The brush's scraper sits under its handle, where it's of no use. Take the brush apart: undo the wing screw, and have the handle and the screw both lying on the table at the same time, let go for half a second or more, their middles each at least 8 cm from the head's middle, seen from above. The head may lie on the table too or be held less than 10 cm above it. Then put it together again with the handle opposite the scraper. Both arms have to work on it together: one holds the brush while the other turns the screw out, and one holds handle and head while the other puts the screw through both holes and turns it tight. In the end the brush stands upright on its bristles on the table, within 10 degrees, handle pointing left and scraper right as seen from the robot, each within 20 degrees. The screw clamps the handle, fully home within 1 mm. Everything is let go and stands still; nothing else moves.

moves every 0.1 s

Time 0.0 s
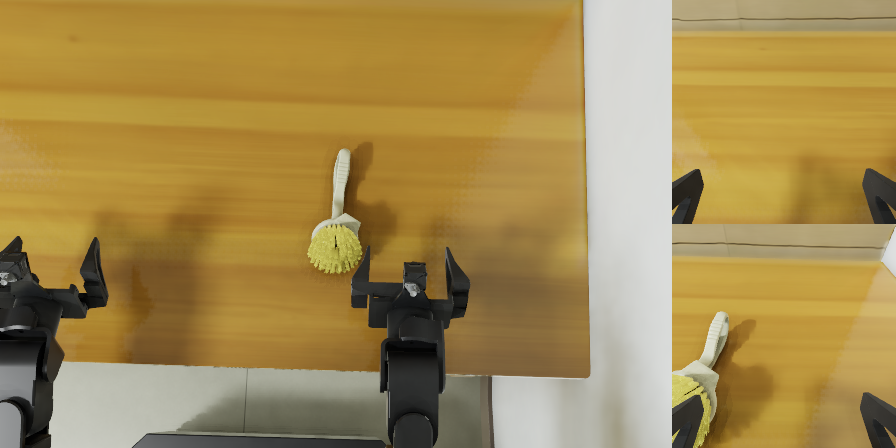C575 R522731304504537593600497497099e528728184 L405732308501536593600500499099e393728187

R485499498494499501500
R472501494487499503500
R470492498493499503500
R468491499495500504500
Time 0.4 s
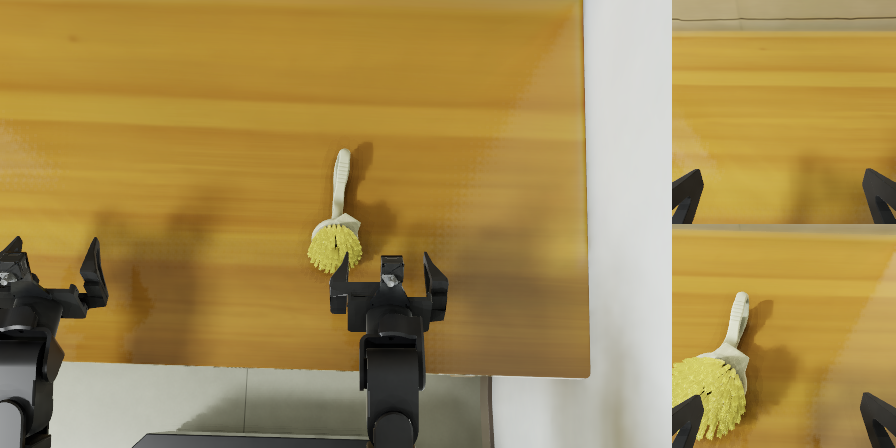C575 R514733302502550587600498499099e524728186 L405732308501536593600500499099e393728187

R473501495490501503500
R469502495491500504500
R480496500497500503500
R486498499497501502500e499500506
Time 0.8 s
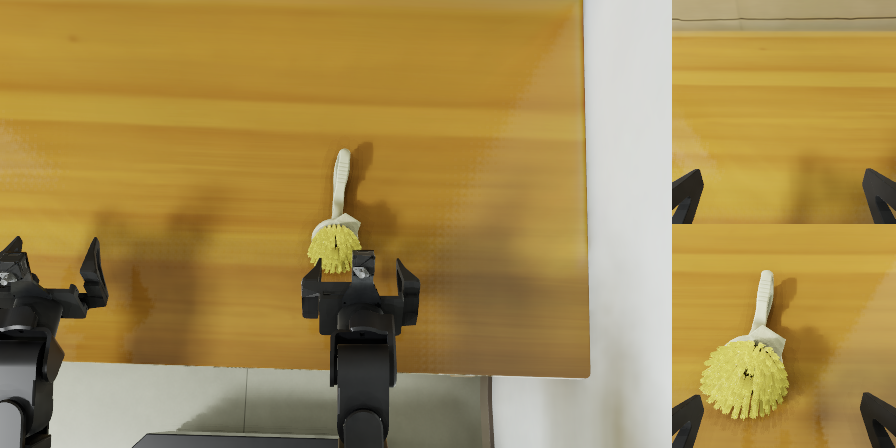C575 R506734300501559581600501498099e518729188 L405732308501536593600500499099e393728187

R488502497495501501500e502500506
R484501498496499500500
R492501498497501500500
R492501499497501501500
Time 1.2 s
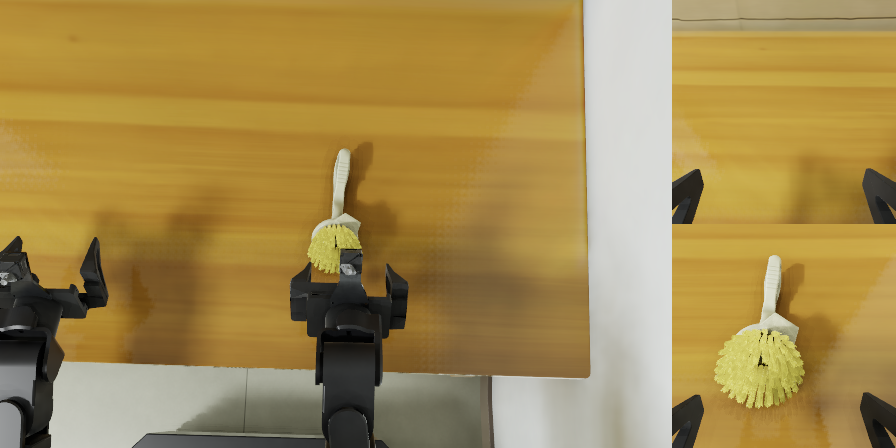C575 R502736299501564577600501497099e518729189 L405732308501536593600500499099e393728187

R489502499e501500506
R490501499498500501500e504500507
R490503498496499500500
R497504499496501500500
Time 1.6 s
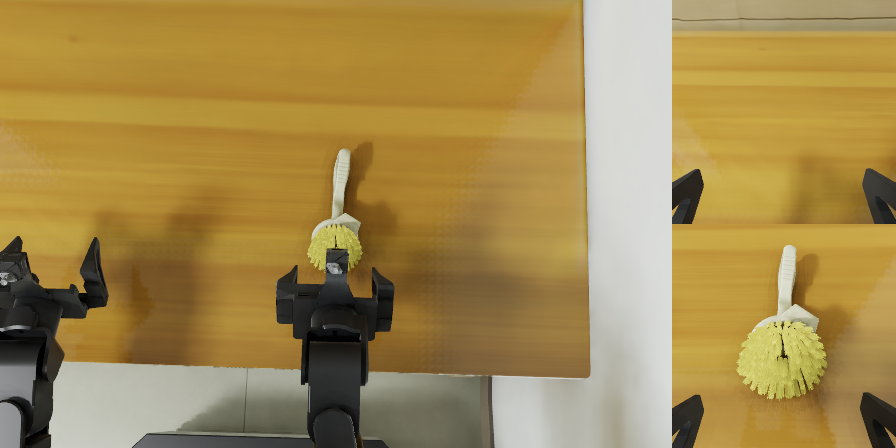C575 R498736298500567575600502497099e518729191 L405732308501536593600500499099e393728187

R498502501
R499501501e504500503
R499502500e504500502
R499502500
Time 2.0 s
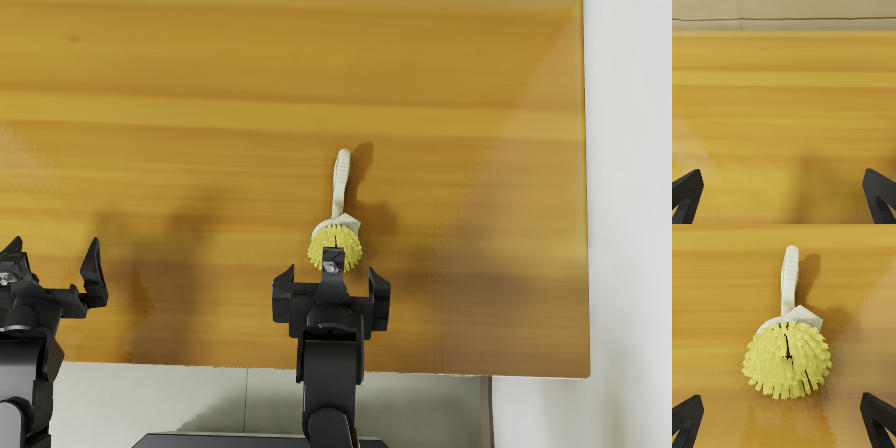C575 R497736298501567574600503497099e518729192 L405732308501536593600500499099e393728187

R503503500
R503503500
R503503500
R502502500
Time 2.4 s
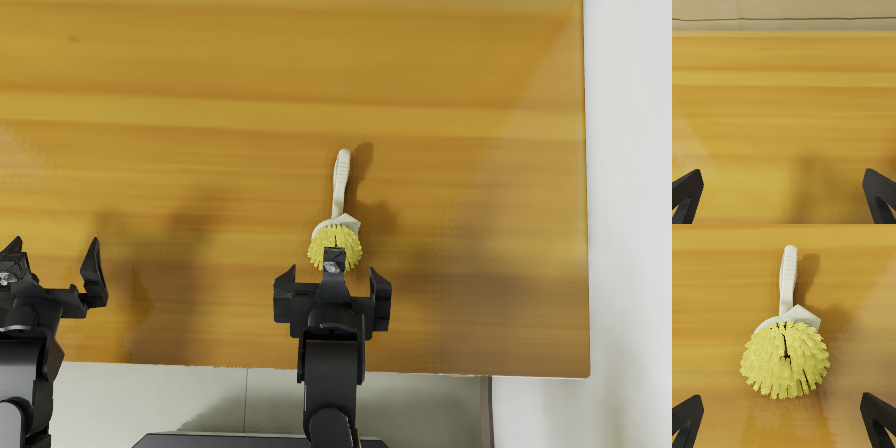C575 R497736298501567574600502497099e518729192 L405732308501536593600500499099e393728187

R501502500
hold
hold
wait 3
R501510512501500500492
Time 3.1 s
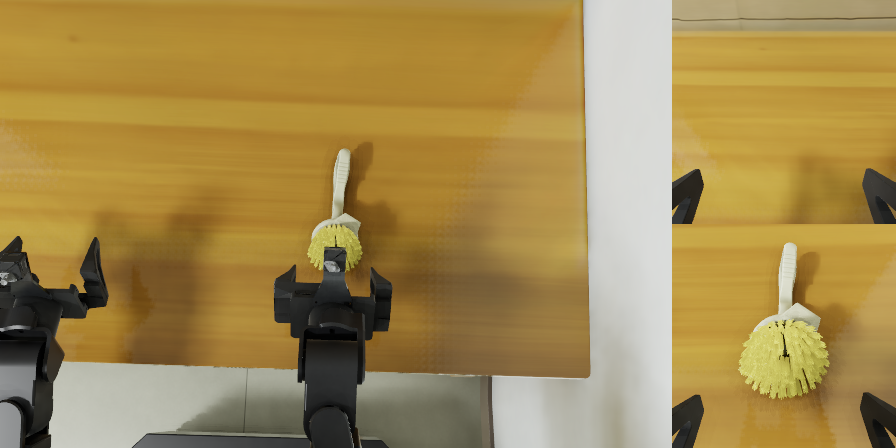C575 R497736299501567575600503497098e519729193 L405732308501536593600500499099e393728187

R501520523501500500492
R502522521
R503522518
R502522519e507498518
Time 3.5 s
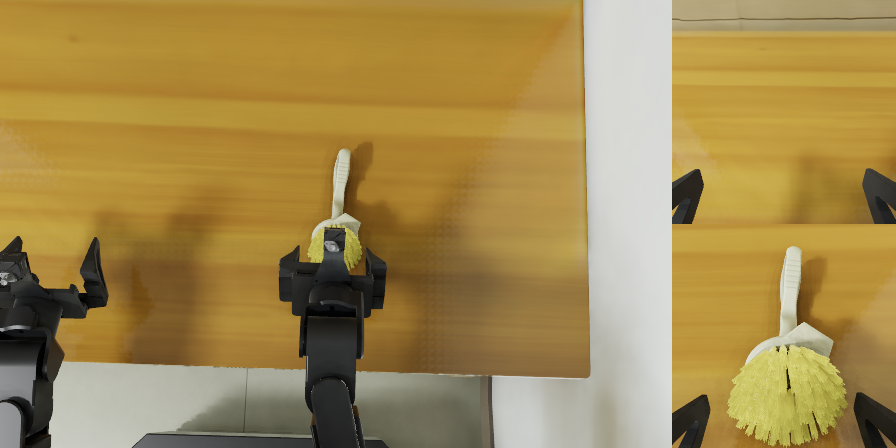C575 R497743307500566575600503497091e519729198 L405732308501536593600500499099e393728187

R502520518e507497518
R502515513
R497513509
R496512508
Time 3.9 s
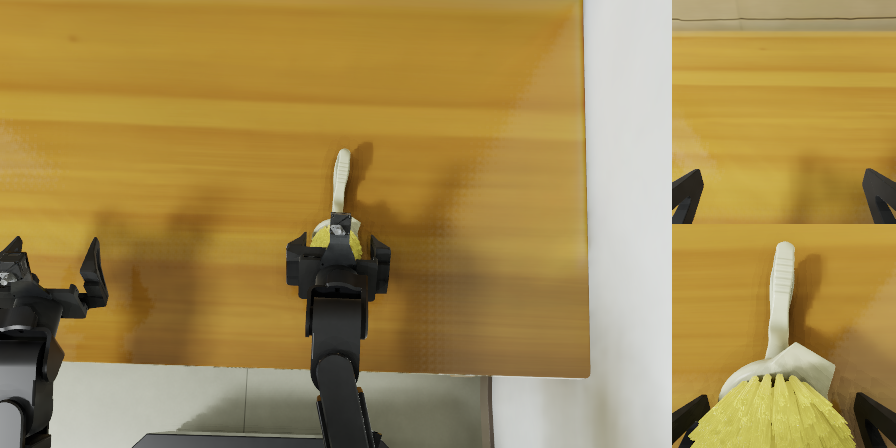C575 R499749313502566575600502496091e521728203 L405732308501536593600500499099e392728188

R496507505499500501460 L508489502497507502500
R496502502500500501460 L517479505494515503500
R495500500500500501460e505499503 L518461511496518503500
R495500500500500501460e506499503 L517454515496517502500
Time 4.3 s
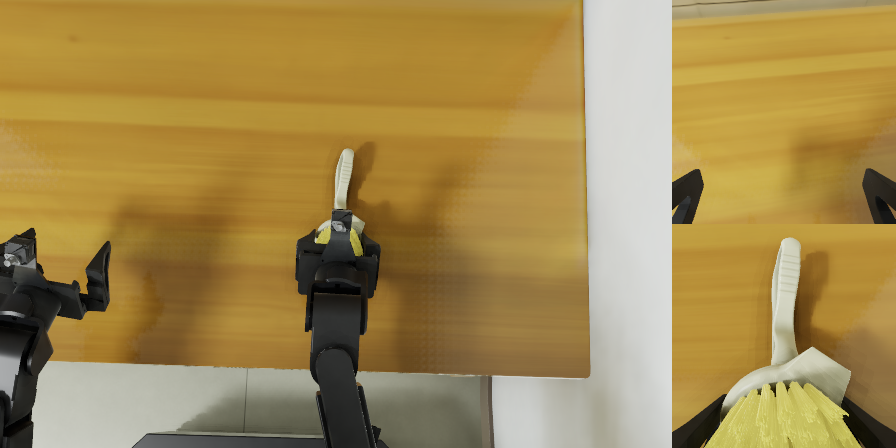C575 R499750314502567574600503495065e521728205 L412727308518548586598500480099e386726194

R495479500502497499460 L520458513494516499500
R495460499503497499460 L521463511493515497500
R495450501511494495490 L520465511491513495500
R493448504518491493490 L519467511490511495500
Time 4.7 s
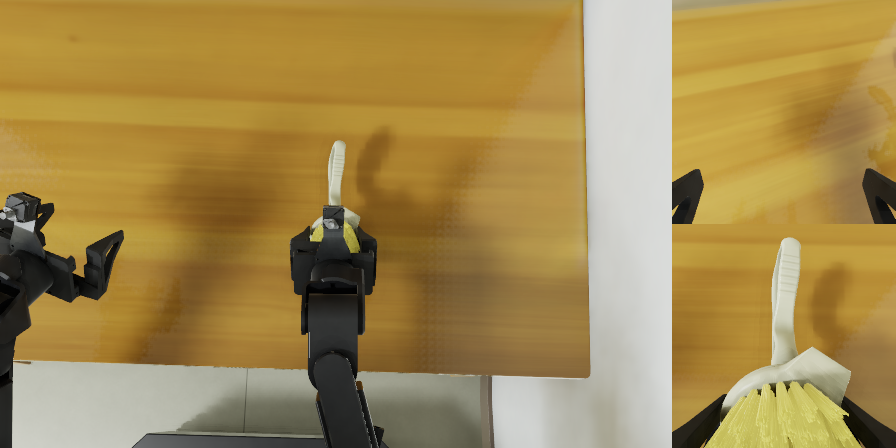C575 R497740314500563578600499501065e525727205 L421715310539559571591488461099e382724210

R494460500517489492490 L519469512489509494495
R494469498517489491490 L519473510487508493495
R495476496516490491490 L518477510486506493490e494484543
R493480494515490492490 L520478510485505492493e492481543
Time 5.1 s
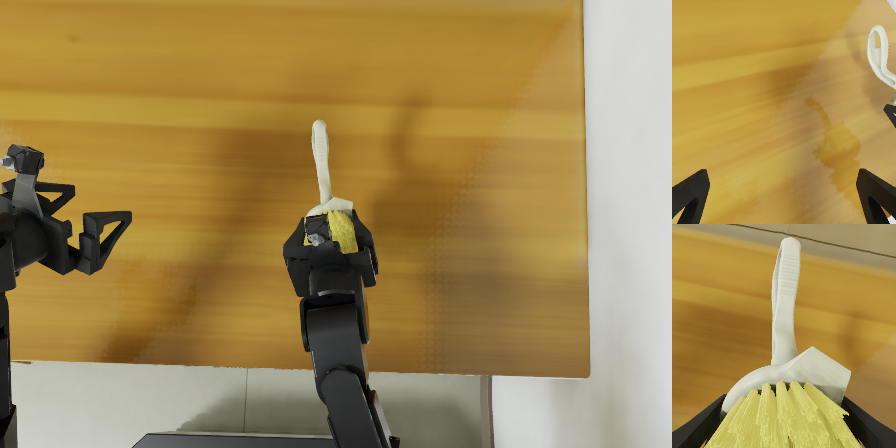C575 R496729315494544590598485514065e532726204 L429706313553567552584468456089e382719226

R492478495516490491490 L518481508484505495489
R491478495516490491490 L513482510484503495493
R490480495516490492490 L515483509483503495489e464458542
R490481494516490492490 L509486508483503500493e460452542
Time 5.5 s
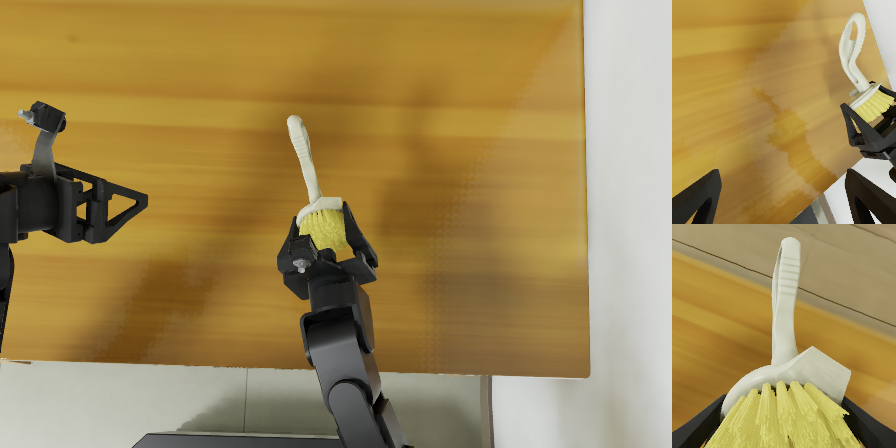C575 R493722315486524596593469521065e539724203 L437699314563572530577448462074e375708241

R489484493515490491490 L505487509484501500489
R489486493515491491490 L510488508483501498493
R488488494516491492490 L512490506481501498489e486457533
R488493494515491492490 L506490509482500501494e486454532
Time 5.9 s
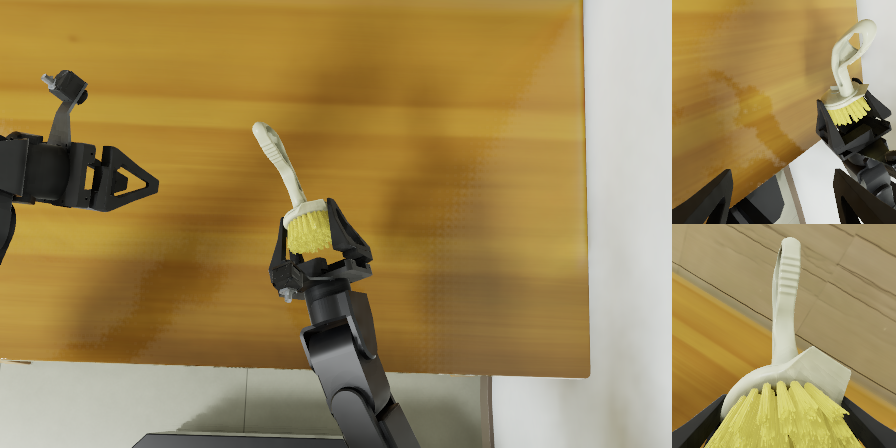C575 R489715313475503597585452523065e543722203 L443694315567573508573436476060e368692255

R489499495514492492490 L503489510483500502489
R489500496515493492490 L506491509482500500493
R487501496515493492490 L508493507481500500495
R486501497515493493490 L506492509481500502500e501456525
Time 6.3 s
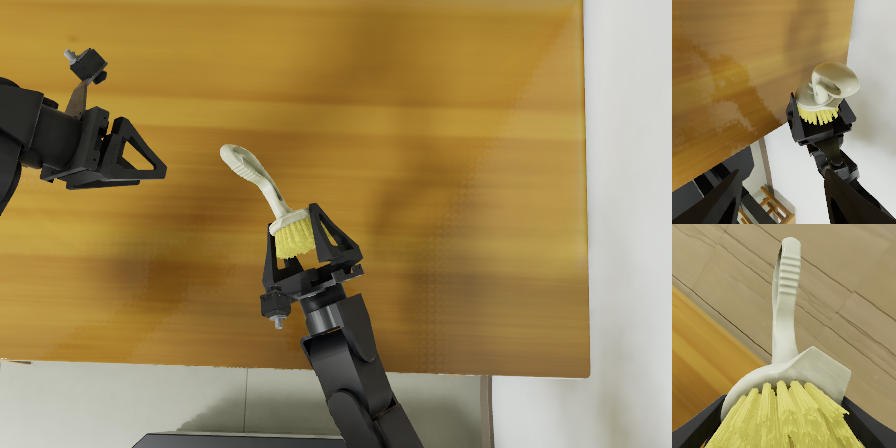C575 R484713311464484592577439519065e545722204 L447690316569571486571430493051e368678264

R488500498515493494490 L505491509483500502500e502455523
R489502498513494495490 L500494511486499503500
R490503498510495496490 L497498509489498503500
R490502499508496497490 L500499506490499502500
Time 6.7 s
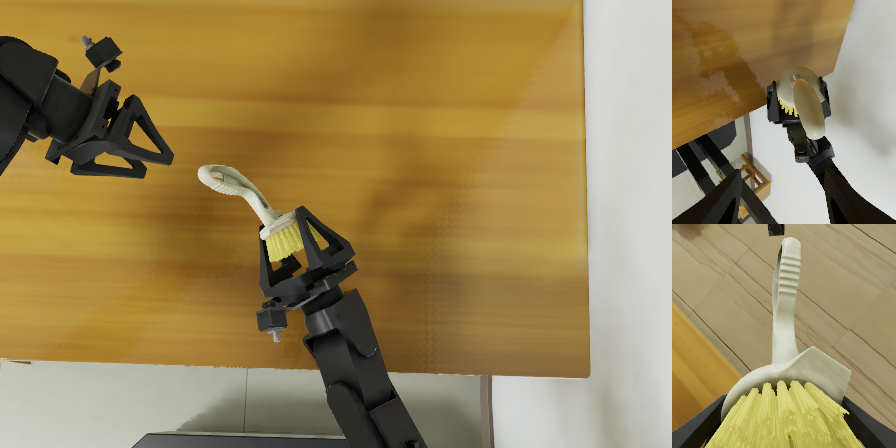C575 R481714310455471585571431514065e545721206 L449688317568568472572431506051e369665271

R489499499508497498490 L503496504492500502500e504473511
R489498498508496499490 L502494506493500502500
R487499498507496499490 L501495506493500503500
R487499498506497500490 L503497505493499501500
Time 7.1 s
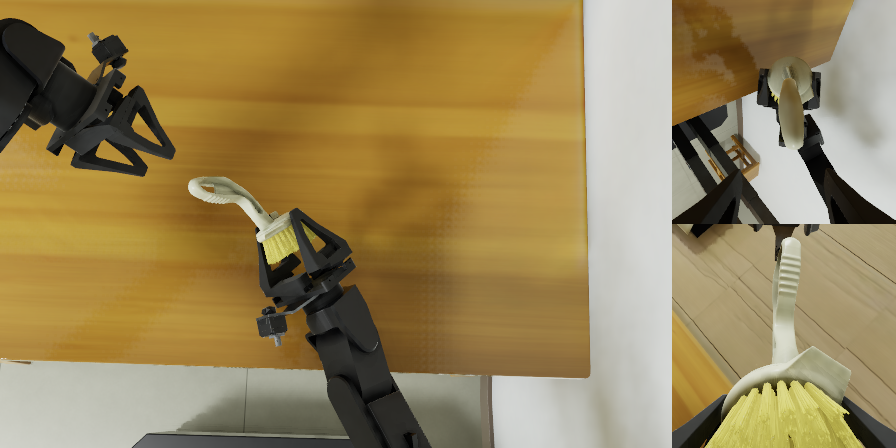C575 R479714310450465579568427510065e545721208 L449687318567565464573433514051e371657274

R489498499503498501490 L504498503497500502500
R491498499 L502497502e502490503
R492496499 L501498502
R492496498 L500498502
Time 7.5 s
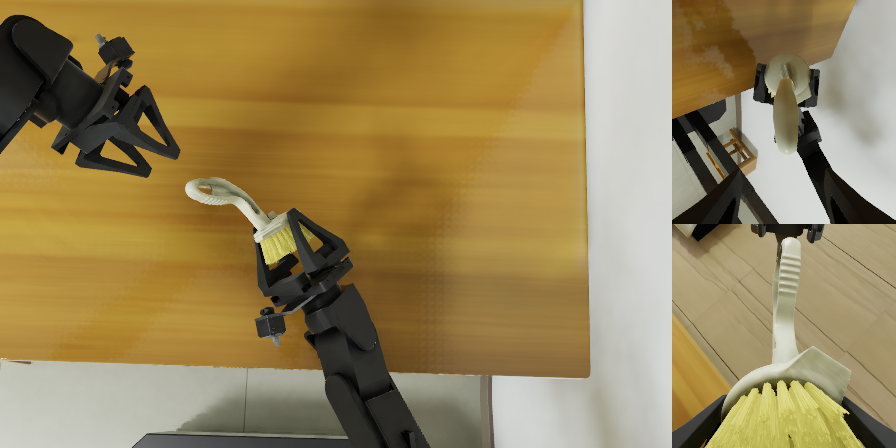C575 R479714310450464579568427509065e544721209 L450687318566564462573434516051e372655275

R492495498 L500497503
R492496498 L500497502
R494496499 L500497501
R497496499
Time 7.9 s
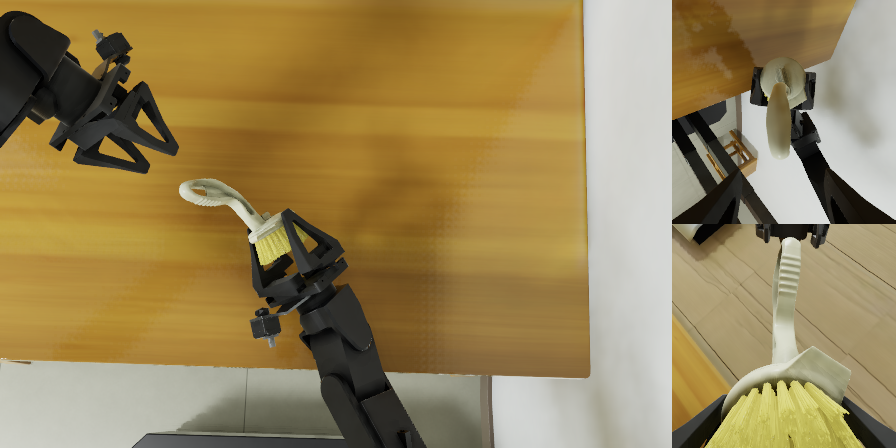C575 R477714310450463578568427510065e543721209 L450686319566565462573434515051e372654275

R499497500
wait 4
L508510495498499499495
L515517492496497499495
L518519488495499499500
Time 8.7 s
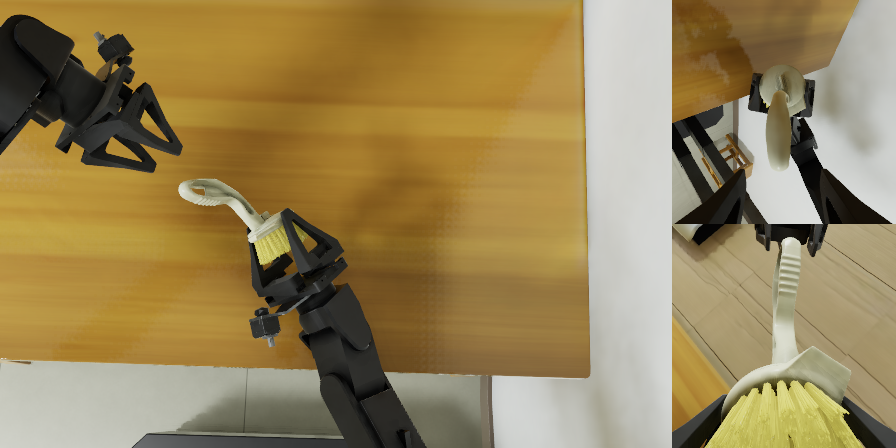C575 R477714310450463578568427510065e543721209 L452689319567565464573435518045e373655275

L519522485495500498500
L515518488496500498500
L512515489496500499500e505511499
L512513490497500499500
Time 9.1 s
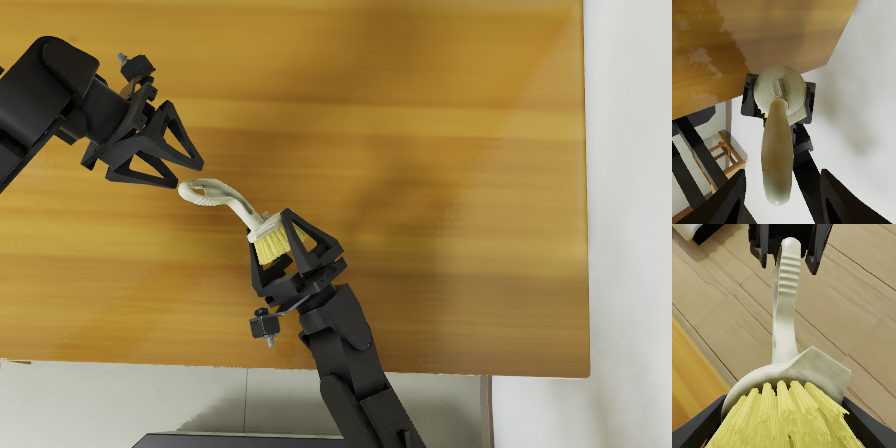C575 R477714310450463578568428510065e543721209 L457693316569563464572434522045e375659275

L510512491
L509513490
L509513490497501499500
L509512490
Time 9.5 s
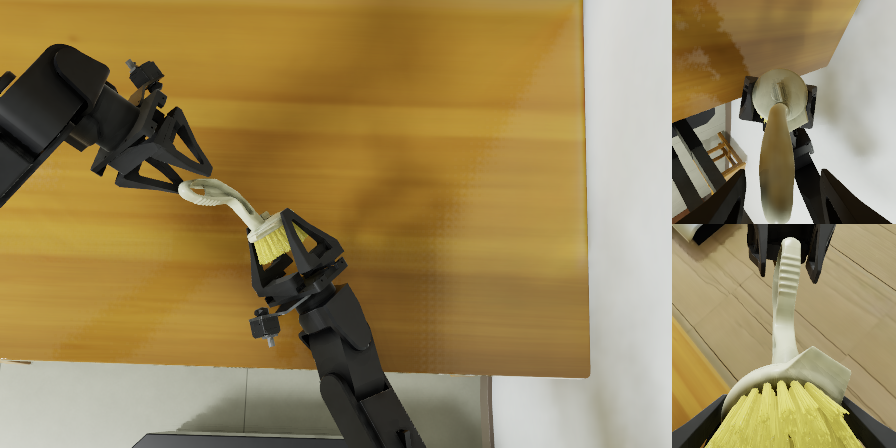C575 R477714310450463578568428510065e543721209 L459695315569563463572434522045e376660276

L510511490
L508510491
L506508492498501500494
L504507493498501500494
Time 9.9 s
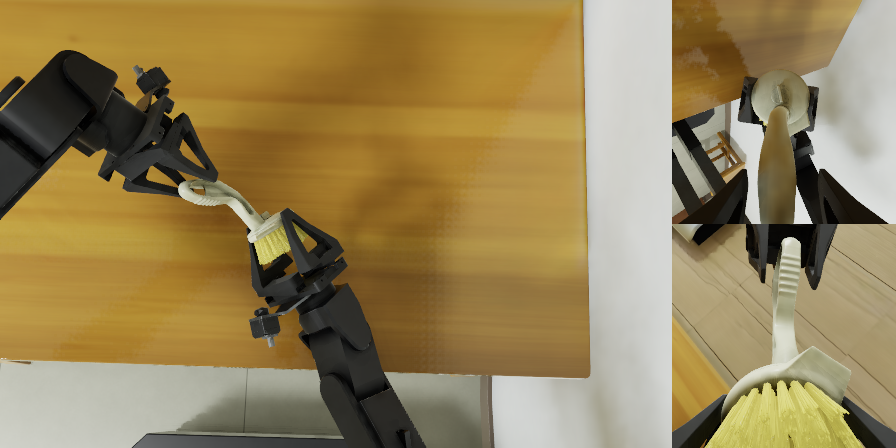C575 R477714310450463578568428510065e543721209 L460696314568563463572434522041e376661276

L504506494
L504505494
L504506495
L503505495
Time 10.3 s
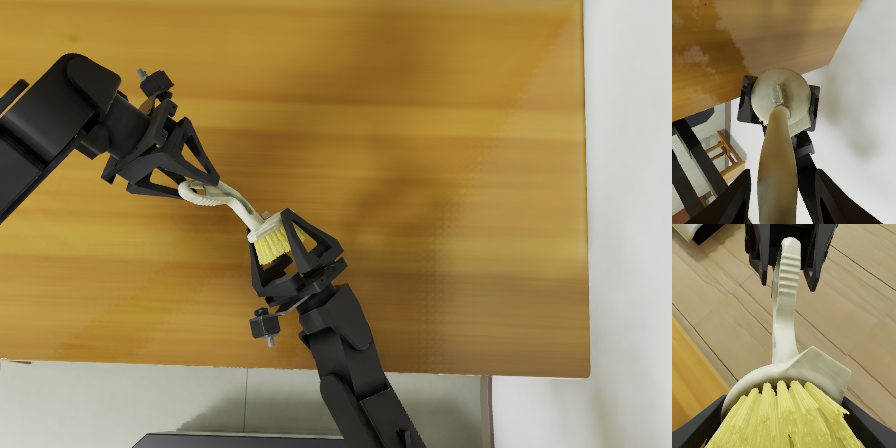C575 R477714310450463578568428510065e543721209 L461697313568562462572434522039e377662276

L501503497499500499460
L500501499500500500460
L500500499500500500475
L499500500500500500479
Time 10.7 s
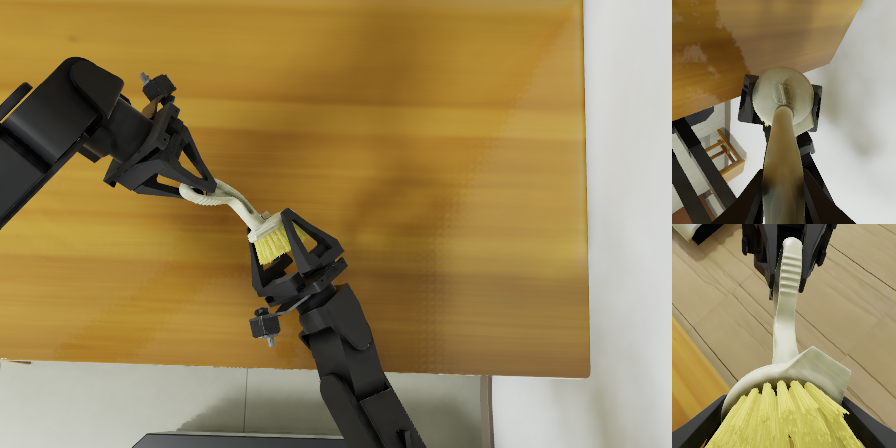C575 R477714310450463578568428510065e543721209 L461698313568562462572434522022e377663275

L500500499500500500479
L500501500500500500479
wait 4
R500500500500500500533
R500500500500500500533
R500500499500500500530
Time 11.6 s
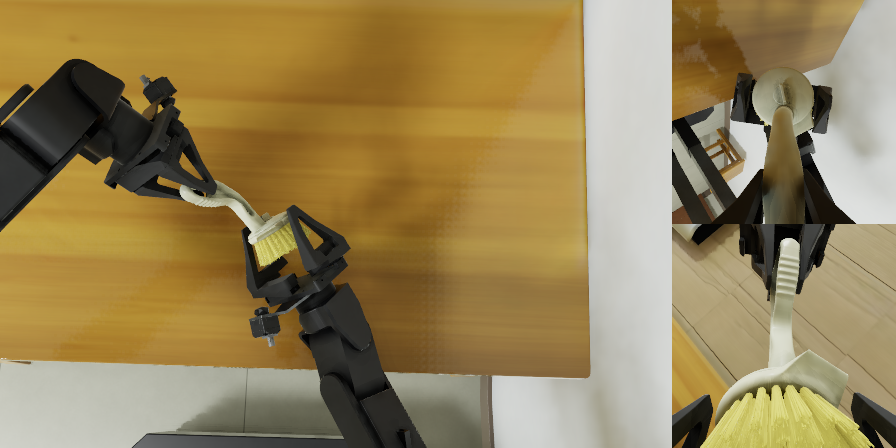C575 R477714310450463578568427509092e543721209 L461699312568562461572435523022e377663275

R500501499500500500510 L499498501
L499497502
L499497502
L499497502
R508507488 L499498501
R515512476
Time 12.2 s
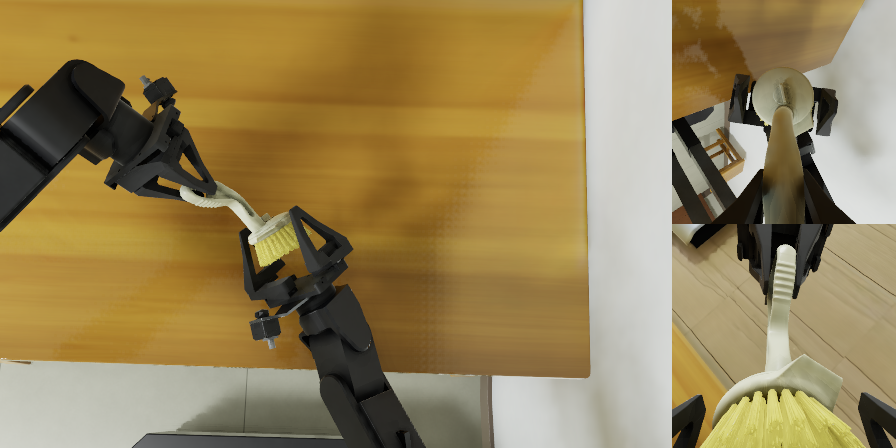C575 R477713308450461577569428509097e544721208 L461699312568562461572435523022e377663275

R516514476
R522517475
R524512474
R521509479
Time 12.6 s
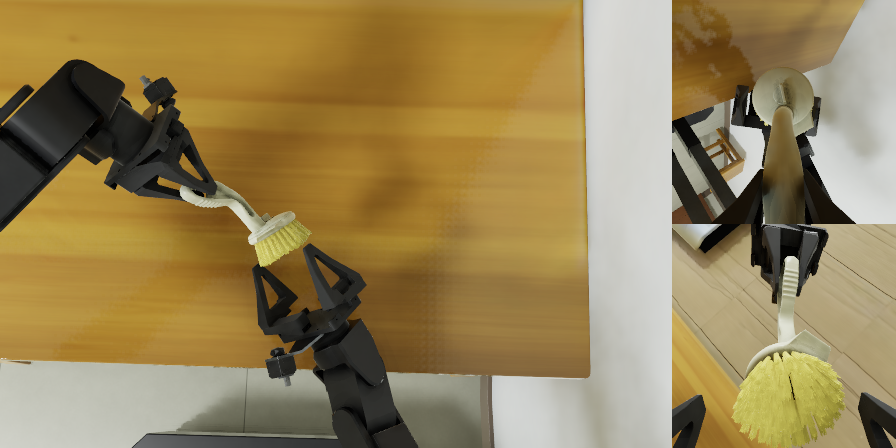C575 R481719297449462577568428510097e548721199 L461699312568562461572435523022e377663276

R515510489491501497500 L502497502503507502490
R511503498484502496500 L503496503506514505490
R510494498484500495500 L503495507509515507490
R507494496484499495500 L506494505509516506490
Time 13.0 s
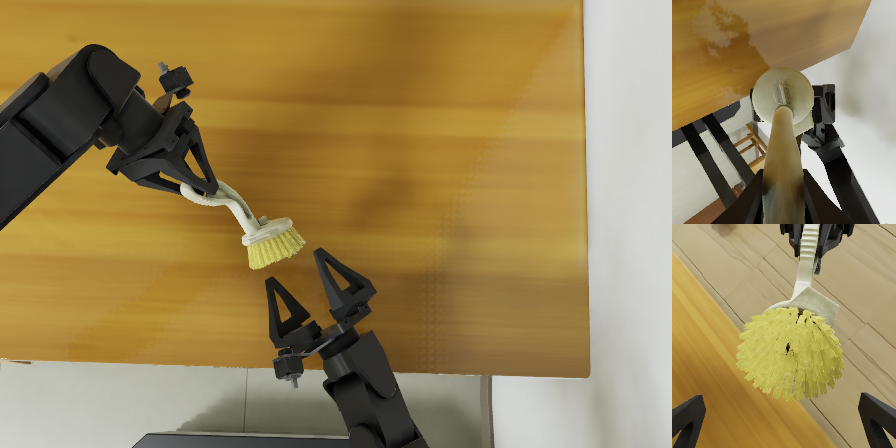C575 R485723297449484585565428525097e554718196 L461697312557569455578437503022e381657278

R506497496484500495500 L504497503509516507490e516470511
R505496496484500495500 L504498503510515507490e515467510
R504495497484499495500 L502497503512515507490
R504494499485498494500 L502498501512515505490
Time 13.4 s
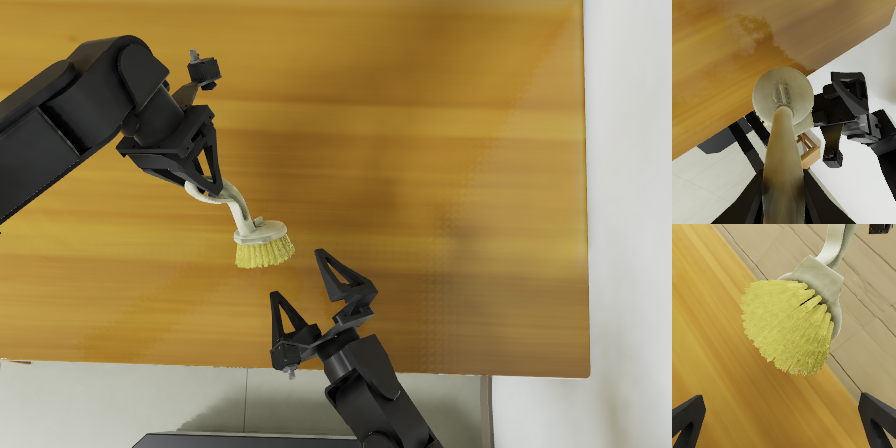C575 R485725295450512586560433544097e561714197 L462696313541579455580445476022e386647281

R504492502486498494500 L503500496512515504490
R504493502486498494500 L502500495513516505490e507475503
R504495501486498494490 L503498492513517503490e504472502
R504496502486498494490 L499498495515516504490
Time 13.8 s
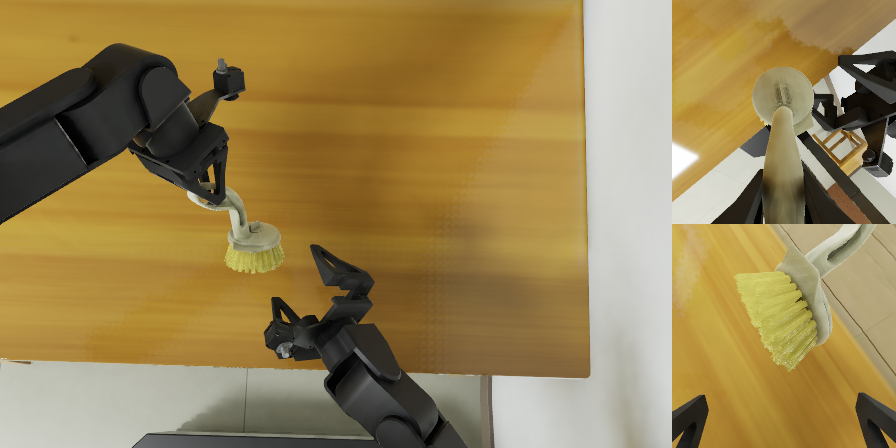C575 R485726295449536578553442561090e564710203 L463697311528589463574456450022e387639282

R502496503486497494484 L498502493514515501490
R502496504487497494491 L497505490513515500490
R502497504488497494486 L492506491513514500490e491480497
R501500503487496494491 L490506492513514499490e490477496
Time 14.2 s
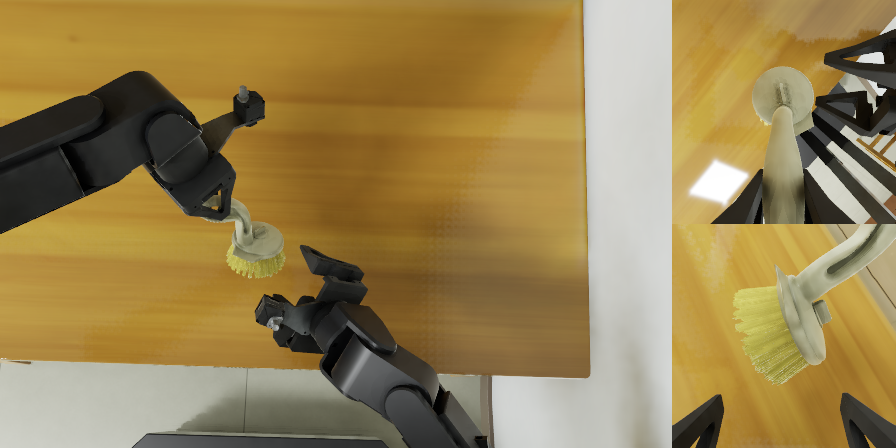C575 R483726295449555566546453575071e565708212 L463700308522594475561467428022e385636282

R500503504487496495485 L487505494514515499490
R501504507487497495491e497494522 L489508494513515496490
R501509506487497495486 L487512492511515495490
R496507507488497498491 L487515491510515495490
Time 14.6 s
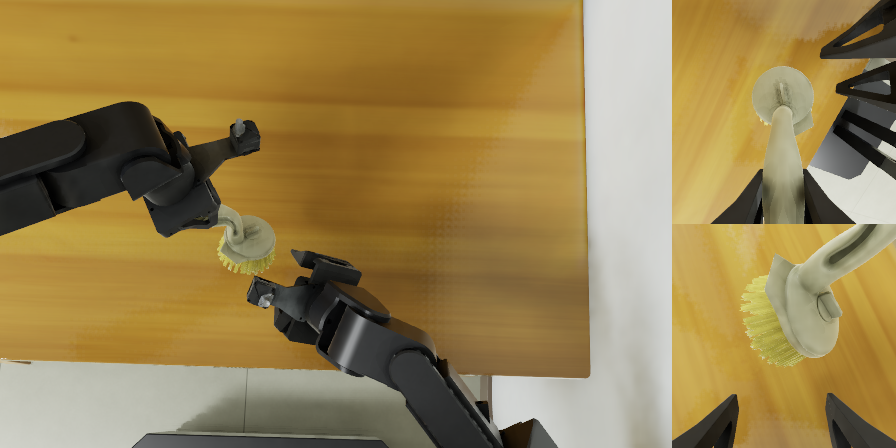C575 R482727296449569552538464585052e564705220 L460701307525596490540481411022e380633280

R494506507488497499486 L486518493509514494490
R494507507489497498491 L486523492507514493490
R494508507489496499486 L484525494506515493490
R493508507490496501491 L484524496505515493490
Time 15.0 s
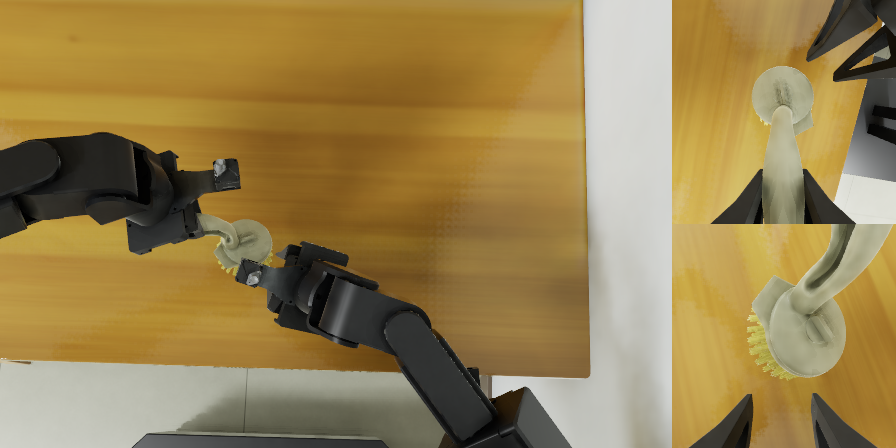C575 R478728297447576538532477592034e561704228 L457707305534594496515491402022e373636277

R494509508491497501487 L485523500504514492490
R492509507491497501493 L484525504504513493490
R491508507491497502500 L484526508503513493490
R491507508492498503500 L485525509501514493490
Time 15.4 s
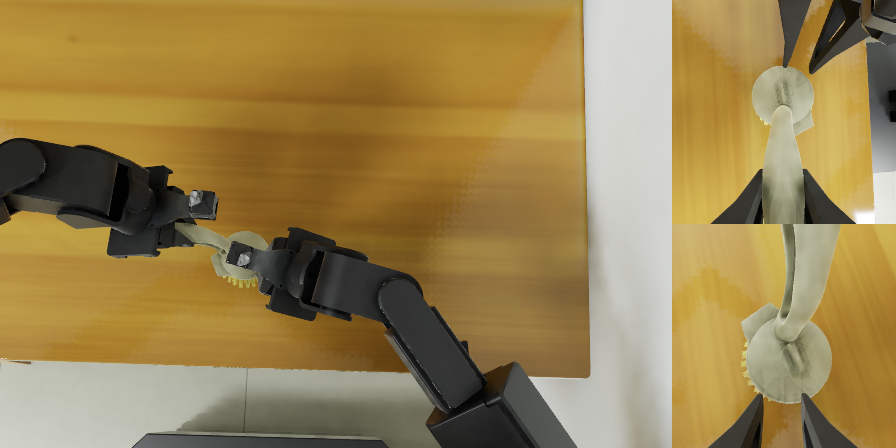C575 R474729299442577527527487595024e558702234 L453715304543590492488497401022e370641276

R492508508493498504500 L486525512501513494490
R491509506493498504500 L490523514501513493490
R495507505495499502500 L497515510499507496490
R495505505496500503500 L502513508498506497490
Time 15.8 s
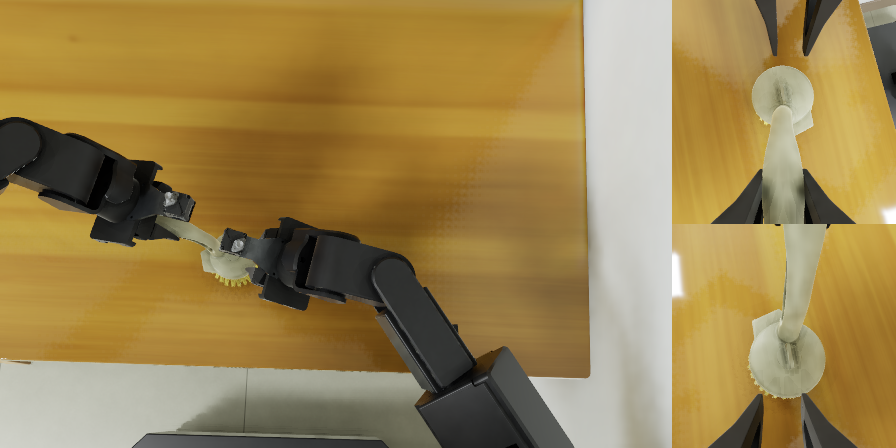C575 R470731300438576520524494597024e555702238 L448721308547587485471500404022e372646276

R495504505496500504500 L501512507500510496490
R494505505496499503500 L500515508499508496490e513519503
R497504504497500502500 L500512505498504497490e508516501
R499504504 L504510502498500498490
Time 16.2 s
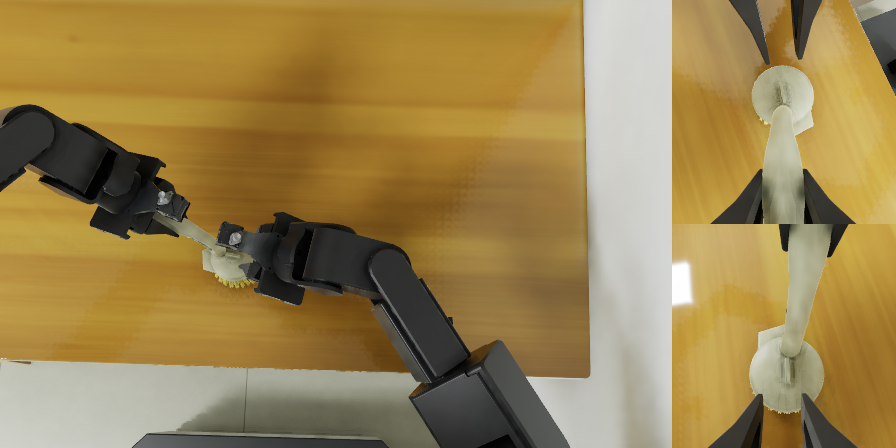C575 R468732301435574517523498597024e553702240 L447724310549585480460501408022e375650278

R500506502 L503510500
R500507502 L503511499
R501506501 L502511498
R500509501 L502511498
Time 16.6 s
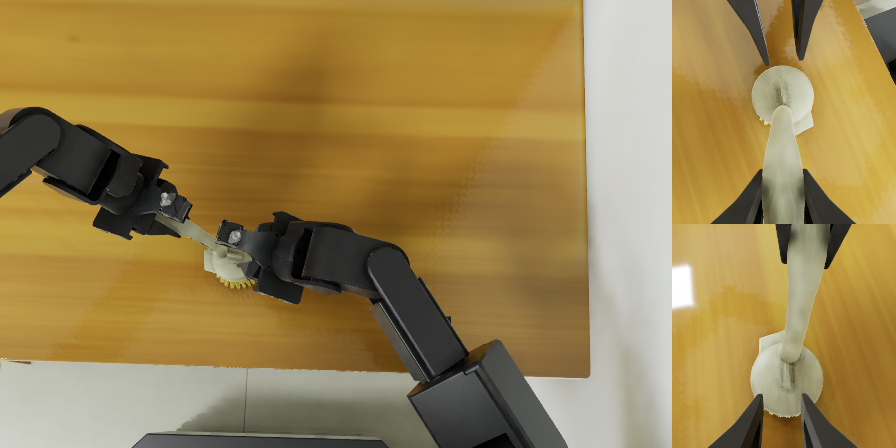C575 R467733302435574517524498597024e553702240 L448727310549585480460501408022e376651278

R499510501 L502511499
R499509500 L503509498
R501506500 L503507498
R503505501 L502506498
